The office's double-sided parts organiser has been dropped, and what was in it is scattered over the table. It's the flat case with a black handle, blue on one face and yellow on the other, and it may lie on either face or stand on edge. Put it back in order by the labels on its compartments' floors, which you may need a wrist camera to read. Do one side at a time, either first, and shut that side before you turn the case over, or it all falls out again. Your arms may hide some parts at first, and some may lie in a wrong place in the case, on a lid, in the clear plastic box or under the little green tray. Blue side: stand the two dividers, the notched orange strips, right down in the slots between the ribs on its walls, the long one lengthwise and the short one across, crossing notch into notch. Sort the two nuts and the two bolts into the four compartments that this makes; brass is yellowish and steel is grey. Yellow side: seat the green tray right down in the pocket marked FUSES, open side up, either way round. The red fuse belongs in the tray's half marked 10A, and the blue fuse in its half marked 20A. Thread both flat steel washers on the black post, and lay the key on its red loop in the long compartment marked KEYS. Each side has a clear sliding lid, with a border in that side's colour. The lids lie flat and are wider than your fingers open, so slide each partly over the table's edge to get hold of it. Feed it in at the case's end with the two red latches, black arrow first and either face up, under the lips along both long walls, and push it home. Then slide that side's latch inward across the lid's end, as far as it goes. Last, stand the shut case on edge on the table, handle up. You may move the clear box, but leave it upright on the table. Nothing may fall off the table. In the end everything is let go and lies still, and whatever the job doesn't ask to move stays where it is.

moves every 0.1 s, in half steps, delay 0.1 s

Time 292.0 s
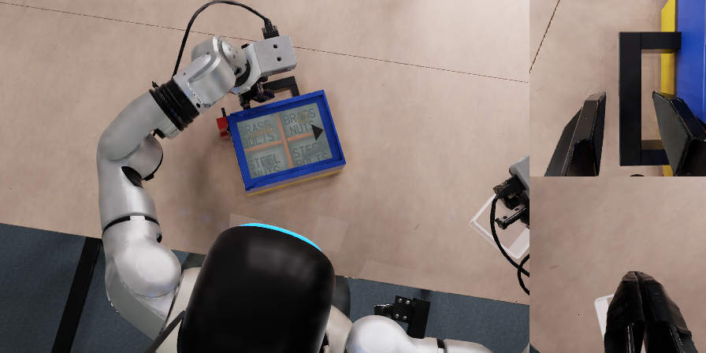C579 R587709279468582547584502554000e576656222 L503723325545589510526498403034e457679288

L502520499
L502522499
L502522499
L502522499
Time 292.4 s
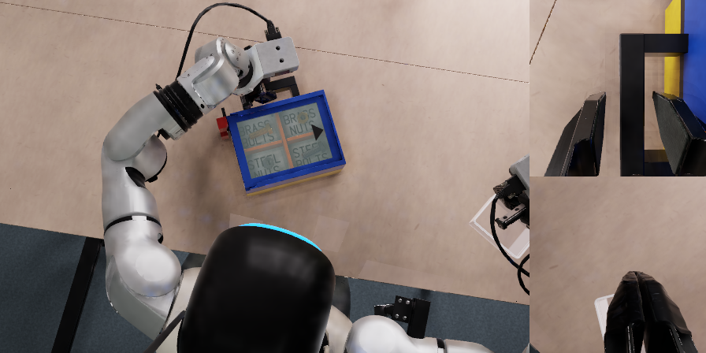C579 R587709279468582547584502554000e576656222 L504725325545589511526498403034e458680288

L502518499
L499514498
L497510497
L497508497
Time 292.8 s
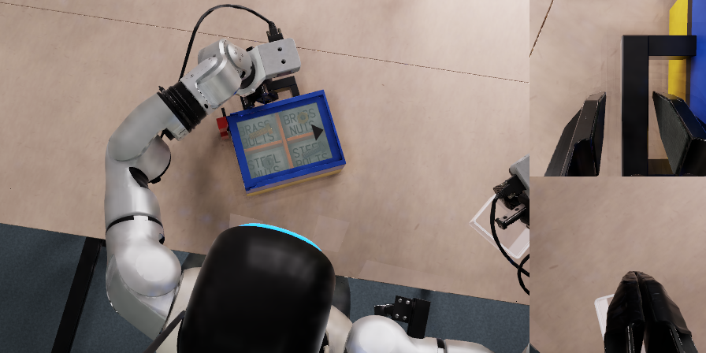C579 R587709279468582547584502554000e576656222 L504727325545589511526498404034e459681288

L496508495
L497506497
L499506496
hold
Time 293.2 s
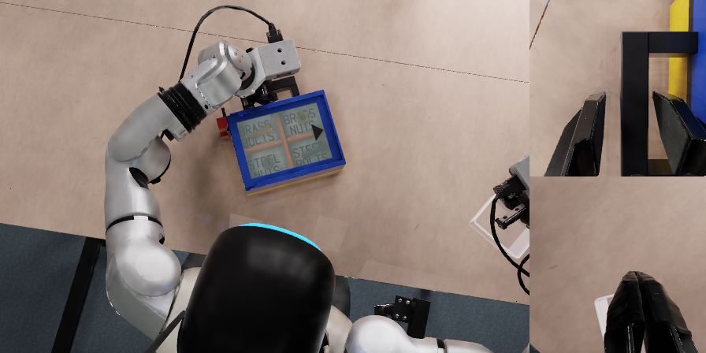C579 R587709279468582547584502554000e576656222 L504728325544589510526498404034e459681288

hold
hold
L500500500498500501466
L500500500498500501466
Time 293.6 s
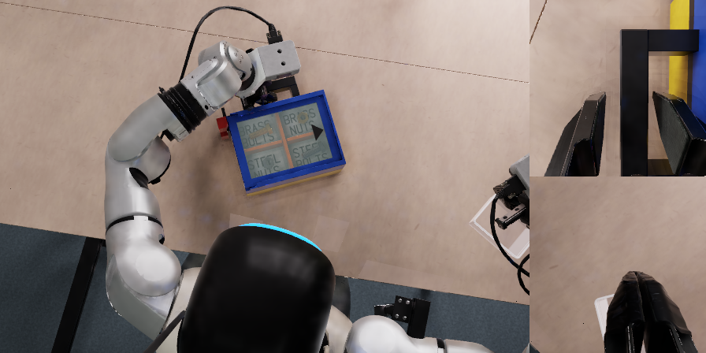C579 R587709279468582547584502554000e576656222 L504728325544589510526498403028e459681288

L500500500500500500479
L500498500500500500485
L500498500500500500485
L500498500500500500485
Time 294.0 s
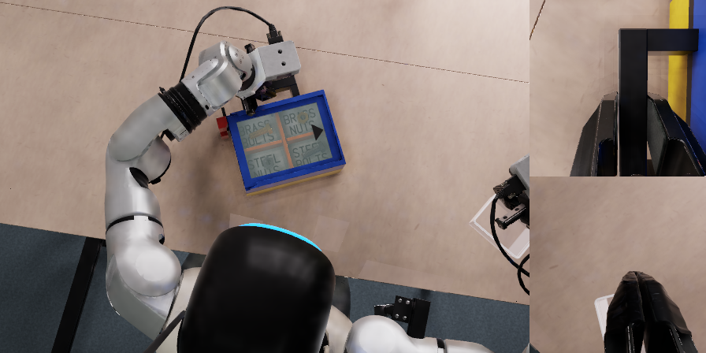C579 R587709279468582547584502554000e576656222 L504728325543590510526498403016e459681288

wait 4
L500470500506502500490
L500440500513504500490
L502420499527512498490
L510412499536518495490
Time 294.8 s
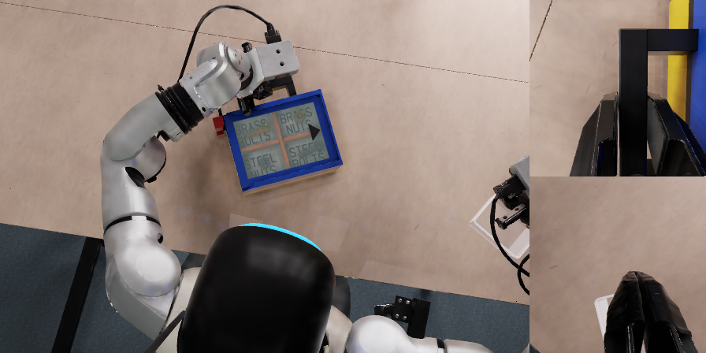C579 R587709279468582547584502554000e576656222 L502725325540591515526504403017e457680288

L516416497542522494490
L514424498544520493490
L509432502546520492490
L506434506548520492490
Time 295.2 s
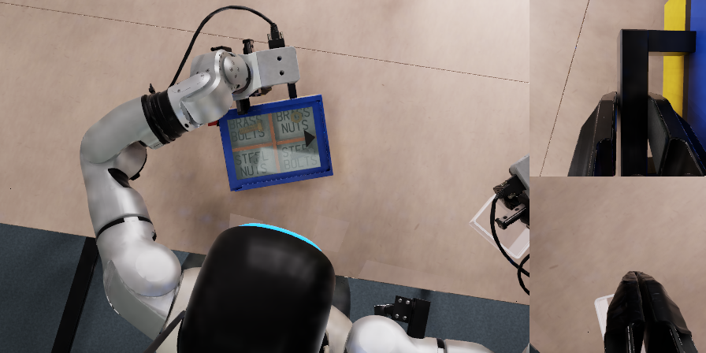C579 R587709279468582547584502554000e576656222 L502714324542586529515525404018e451677287

L505436511552520493490
L503436516554518492490
L503436516556516491490
L501436516555516490490
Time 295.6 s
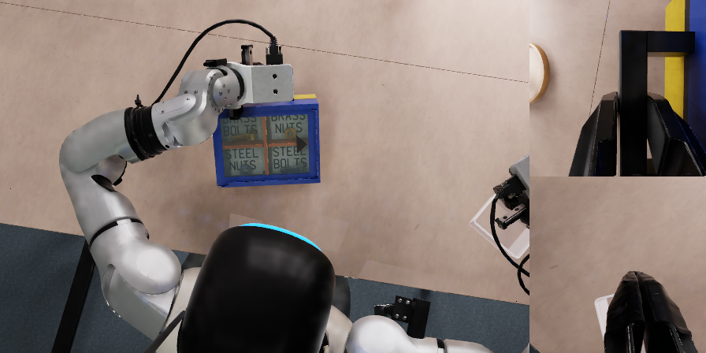C579 R587709279468582547584502554000e576656222 L501707324548577543504547412017e445676284

L505438515557516489490
L504438513558516491490
L505440511560514490490
L503440511560514490490
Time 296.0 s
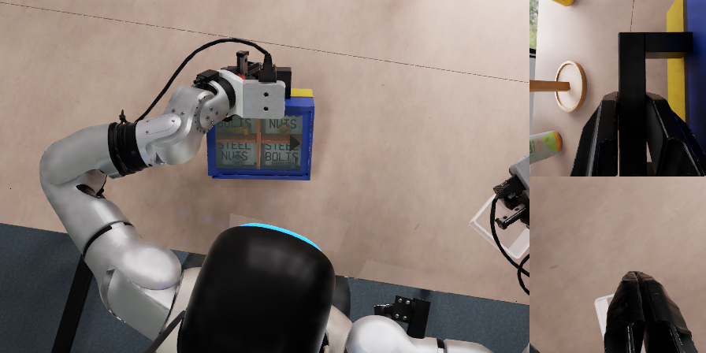C579 R587709279468582547584502554000e576656222 L501702323555563555498567426016e439677280

L500444515562510490490
L496446514562508490490
L497452509560508490490
L499456502558510493490
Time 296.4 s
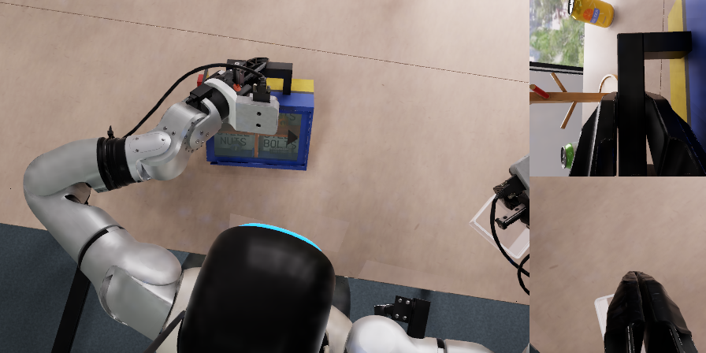C579 R587709279468582547584502554000e576656222 L501696324562542566496586449017e434677276

L499460502558510493490
L496462501558508493490
L498466499556508493490
L497468497556508493490e493518483
